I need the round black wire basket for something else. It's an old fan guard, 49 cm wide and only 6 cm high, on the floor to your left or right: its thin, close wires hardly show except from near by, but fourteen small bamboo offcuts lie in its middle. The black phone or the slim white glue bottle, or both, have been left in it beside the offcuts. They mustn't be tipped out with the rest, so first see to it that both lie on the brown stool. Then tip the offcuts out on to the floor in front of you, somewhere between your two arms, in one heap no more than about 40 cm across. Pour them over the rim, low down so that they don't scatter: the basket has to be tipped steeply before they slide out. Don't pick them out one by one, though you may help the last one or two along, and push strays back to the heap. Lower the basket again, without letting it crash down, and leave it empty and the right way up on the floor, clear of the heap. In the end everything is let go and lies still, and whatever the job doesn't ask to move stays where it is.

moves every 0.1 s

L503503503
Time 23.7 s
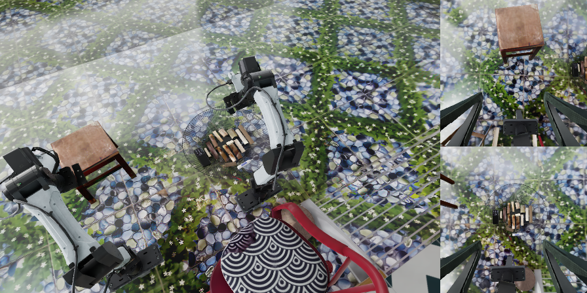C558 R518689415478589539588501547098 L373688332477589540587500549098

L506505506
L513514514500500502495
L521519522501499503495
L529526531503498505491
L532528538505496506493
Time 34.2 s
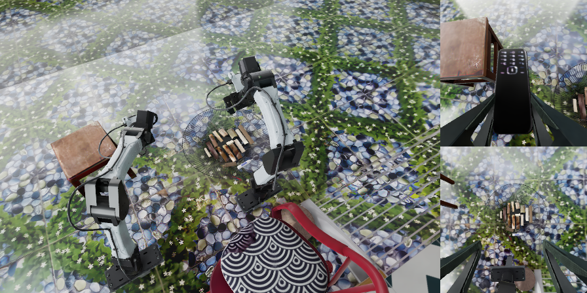C558 R518689415478589539588501547098 L407723396459579546582509557050

L425470496508502501500
L425476496509502501500
L425479498510503502500
L425485498511503502500
L425488500511503503500
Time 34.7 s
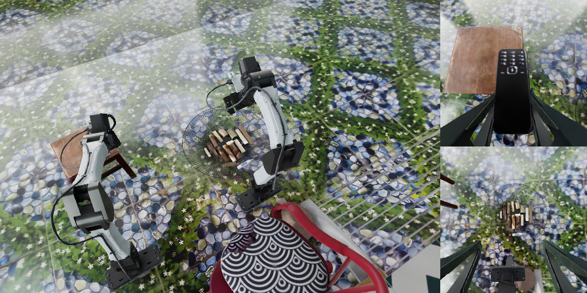C558 R518689415478589539588501547098 L374723390461580544579505561050

L428491502512503504500
L431494504512503505500
L442502507510503505500
L450511508508504505500
L461514509506504505500
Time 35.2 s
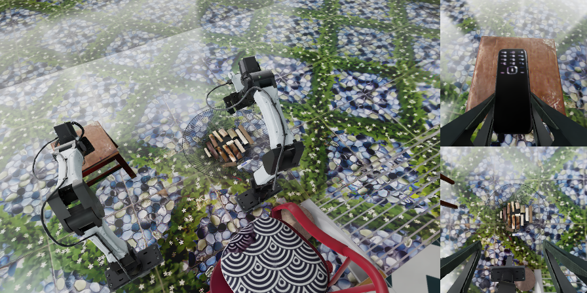C558 R518689415478589539588501547098 L350727387461578548577500563050

L467512509506504505500
L473507509506503506500
L476504509507503506500
L481500508506502506500
L484498508506502506500
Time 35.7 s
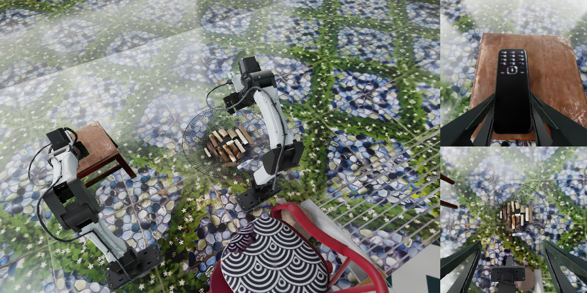C558 R518689415478589539588501547098 L343733387462578550579499562050

L487495508505502507500
L489494508505501506500
L490494507505501506500
L490494507505500506500
L490494506505500506500
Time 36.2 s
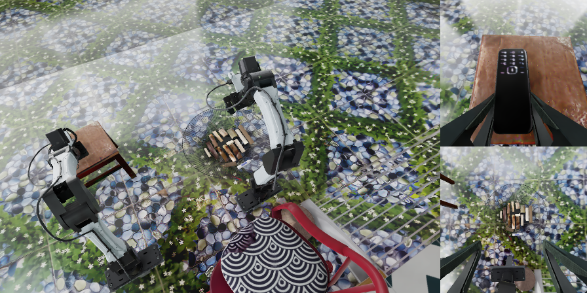C558 R518689415478589539588501547098 L342733387462577551579499561050

L490494506504500506500
L491494505504500505500
L492493505504500504500
L494495504503500503500
L497497502
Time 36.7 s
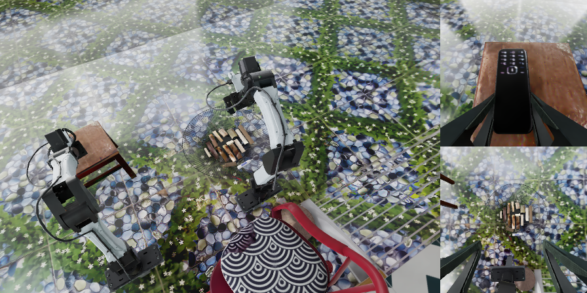C558 R518689415478589539588501547098 L340732389460574554580499560050

hold
hold
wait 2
L501504499
L501508498
L501513497
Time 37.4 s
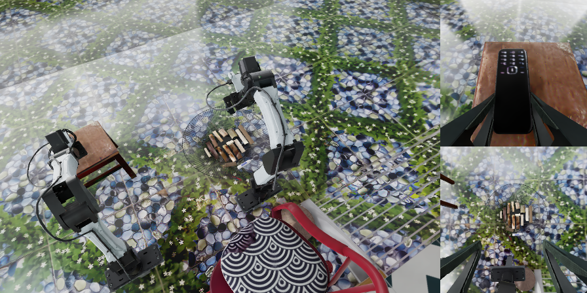C558 R518689415478589539588501547098 L340733389459574554580499560050

L500515497
L499513498
L498510500
L497506501
L498504501
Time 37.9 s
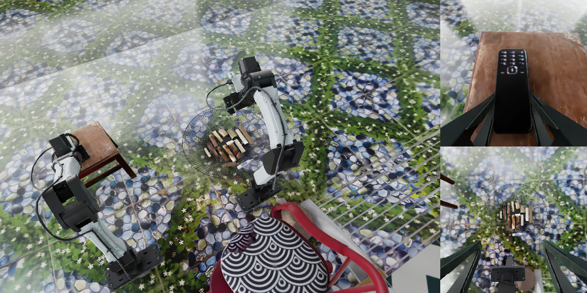C558 R518689415478589539588501547098 L341738387460574554580500561050

L498502501501500501524
L499501501500500500524
L499501501500500500515
hold
hold
hold
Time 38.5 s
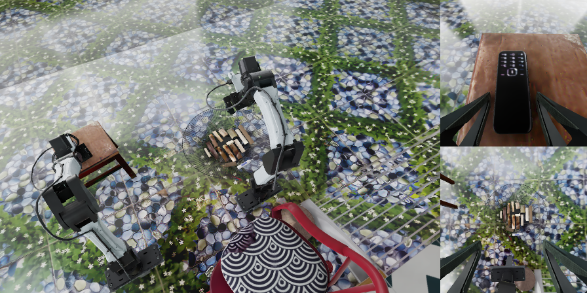C558 R518689415478589539588501547098 L340739388459573554580500560073

hold
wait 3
L501495499
L501490498
L503476495
L505461493
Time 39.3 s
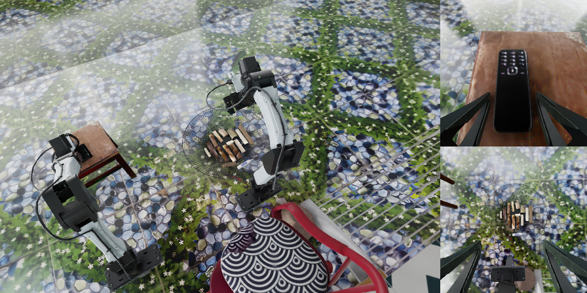C558 R518689415478589539588501547098 L341739387460575553580500561073

L508446492
L510433491
L524430497503500502500
L539437503503500502500
L556452509501501501500
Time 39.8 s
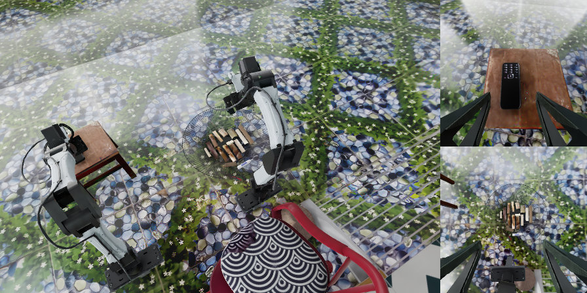C558 R518689415478589539588501547098 L346721387459574554580501560073

L568464514501503499500
L574476513501507498494
L574481509503510498494
L577488506504515498488
L580496505504518498489
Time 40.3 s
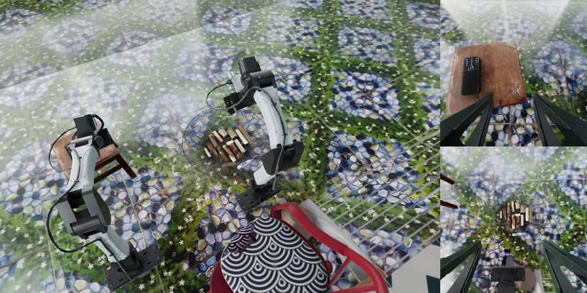C558 R518689415478589539588501547098 L375718394470575558589500546061

L582501508505521497488
L583502511506523497492
L583502511507524497490
L583501511508525497493
L583503511508525496494
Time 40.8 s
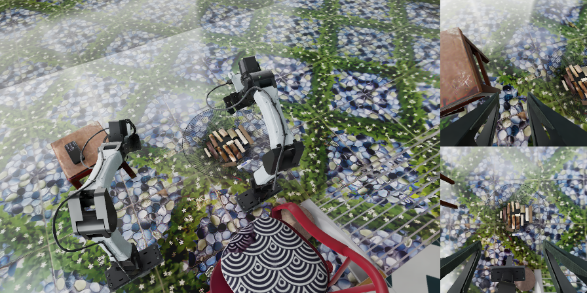C558 R518689415478589539588501547098 L407726397491577564598496518044

L583505510508525496500
L583510509508525496500
L582518508506525496500
L581527506504524495500
L581531505503524495500
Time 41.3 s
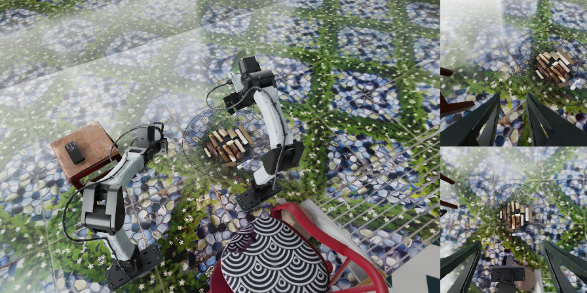C558 R518689415478589539588501547098 L438735399515574566599492487042

L581530503504524495500
L582528503504524495500
L582526503504523495500
L583525503504523495500
L584520506505523494500
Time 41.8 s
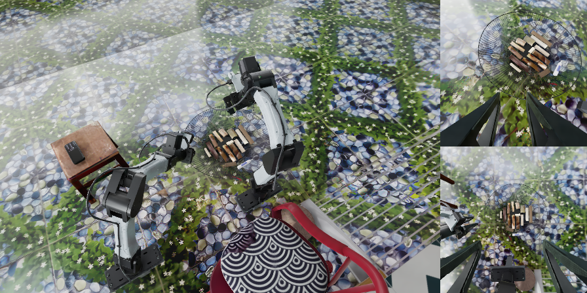C558 R518689415478589539588501547098 L468753399535575556591488460042

L585515507506523493500
L585514506506523493500
L584516504505523493500
L584519501504523493500
L584520500503522494500
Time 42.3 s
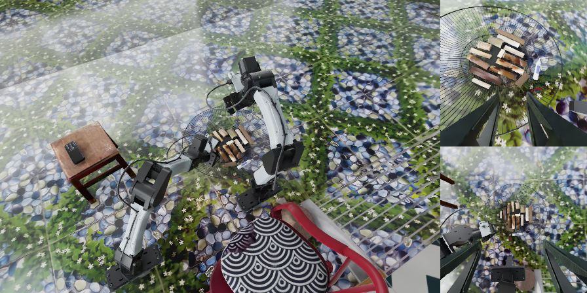C558 R518689415478589539588501547098 L496764401551571548577485439042

L579519498502521494500
L574518496501520495500
L560515492500518496500
L549513491499515497500
L534509489498512499500
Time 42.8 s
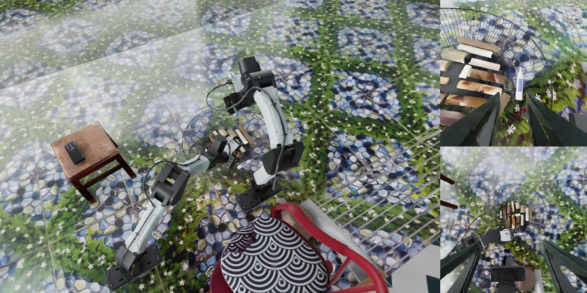C558 R518689415478589539588501547098 L522774403564567537562484423042

L526505490498509499500
L517501490498507499500
L512499490498505499500
L509499490498504499500
L509499491498504499500
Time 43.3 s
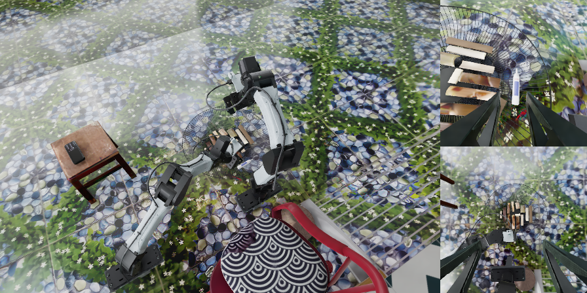C558 R518689415478589539588501547098 L526776402566567534558483420042

L509498491499504499500
L509498492499504499500
L509498493499503499500
L507498495
L504499497
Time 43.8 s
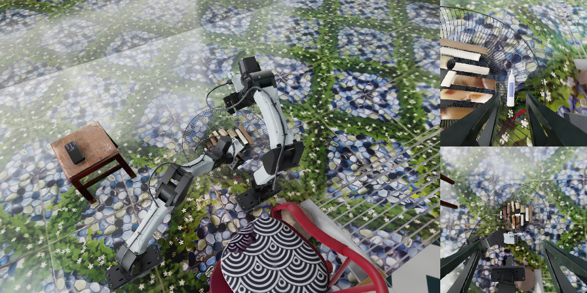C558 R518689415478589539588501547098 L528775400568567531555482419042

hold
L498501501
L498501501
L498500501
L498501501
L498501501
L501505502
L504510502500500499500
L510521505500500497500
L514528507500501495500
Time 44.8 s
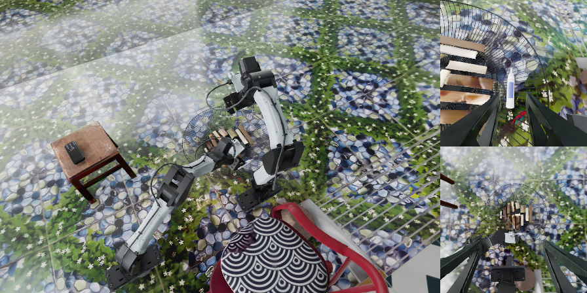C558 R518689415478589539588501547098 L529780401568567530554481418042

L517528509500501494500
L517523507500501494500
L514514506501500494500
L512508504501500495500
L511504503502500496500
